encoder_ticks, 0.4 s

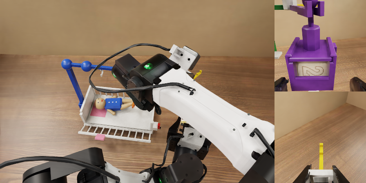R joints 43 109 103 -76 69 80, 385 -111 285, 67 -65 -36, -69 -72 1, 22. L joints -69 112 50 59 -53 -2, 294 -129 180, 96 -26 -4, -26 -96 0, 61. Camera 7 -5 703, 60 6 -80, 5 -100 -4
2539,3291,3225,1188,2834,2958,22,1268,3321,2613,2717,1443,2021,61

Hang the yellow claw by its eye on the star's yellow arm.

2539,3291,3225,1188,2834,2958,10,1247,3292,2578,2727,1411,2019,62
